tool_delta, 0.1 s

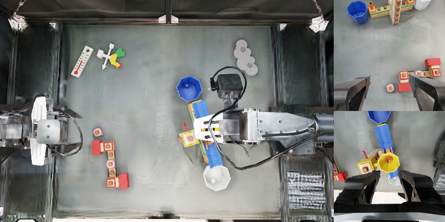R 136 580 5, -1 100 0, 100 1 4, 34. L -228 595 8, 57 82 1, 2 0 -100, 58. Camera 864, 1 100 10, 100 -1 0

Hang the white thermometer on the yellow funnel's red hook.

R499514502505500485501 L478473513508492489501
